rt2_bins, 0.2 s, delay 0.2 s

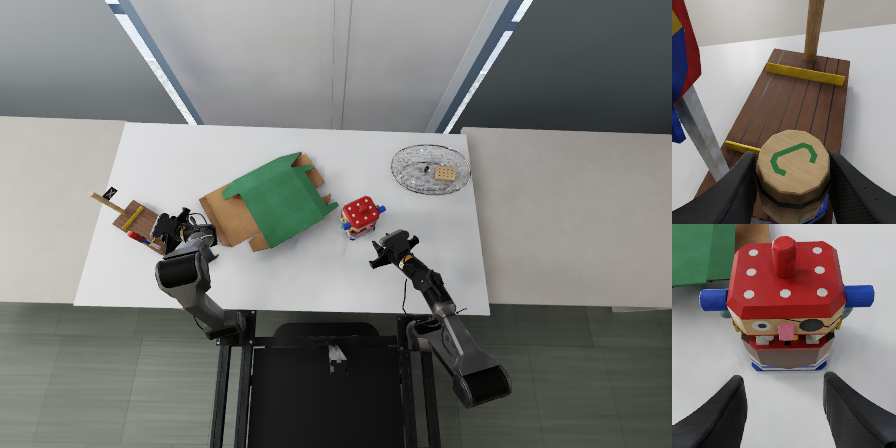R 268 -164 173, 64 41 -65, 52 -85 -2, 45. L 300 562 98, 20 85 -49, 97 -23 1, 42. Camera 0 0 1108, 32 -2 -95, 3 -100 3

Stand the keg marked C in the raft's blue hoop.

0 128 128 128 128 128 128 141 129 131 124 128 128 128 168
